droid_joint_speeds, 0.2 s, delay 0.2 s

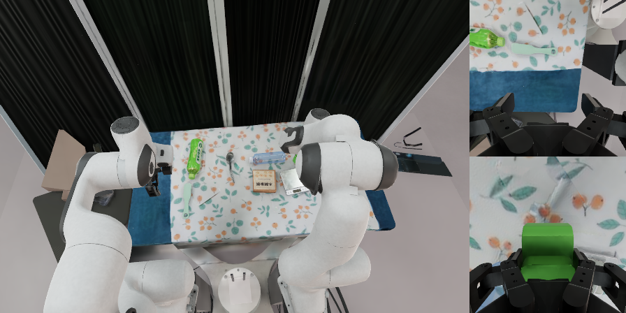R joints -3 17 -8 -134 7 150 5, 500 -349 72, -2 2 -100, -92 -40 1, 59. L joints 0 -41 0 -153 1 111 44, 326 252 316, -2 2 -100, -100 -1 1, 85. Camera -101 -4 1174, 51 -2 -86, -9 -100 -2

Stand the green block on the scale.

[0.10, -0.19, 0.01, -0.28, -0.09, 0.10, 0.26, 0.78, 0.00, 0.00, 0.00, 0.00, 0.00, 0.00, 0.00, 0.00]
